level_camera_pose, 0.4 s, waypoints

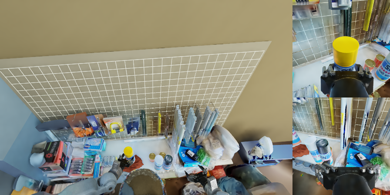R 275 1085 384, -29 56 77, 93 -1 36, 104. L -161 1109 492, 30 55 78, 92 4 -38, 66. Camera 1283, -2 71 70, 100 3 0
R569771346471556577593499536104 L460777373530555578592504462066

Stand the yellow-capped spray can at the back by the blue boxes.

L447775377523555581596503471025
